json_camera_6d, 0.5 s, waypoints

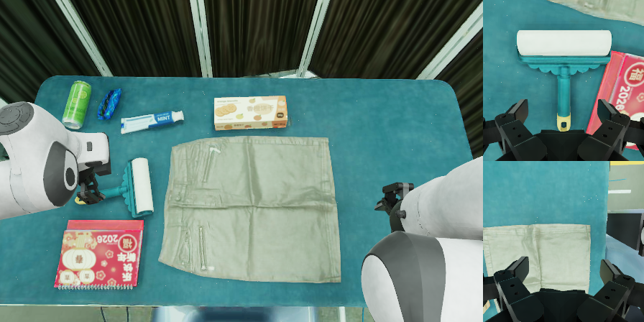R 255 131 556, 0 35 94, -7 94 -35, 85. L -364 49 794, 0 36 93, 22 91 -35, 85. Camera 885, 1 -36 -93
{"right": {"position": [0.255, 0.131, 0.556], "rotation": [0.997, 0.068, -0.029, -0.074, 0.935, -0.346], "gripper": 0.085}, "left": {"position": [-0.364, 0.049, 0.794], "rotation": [0.976, -0.201, 0.079, 0.216, 0.911, -0.352], "gripper": 0.085}}

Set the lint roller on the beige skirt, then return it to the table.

{"right": {"position": [0.255, 0.131, 0.556], "rotation": [0.997, 0.068, -0.029, -0.074, 0.935, -0.346], "gripper": 0.085}, "left": {"position": [-0.364, 0.052, 0.790], "rotation": [0.976, -0.200, 0.088, 0.219, 0.911, -0.350], "gripper": 0.085}}
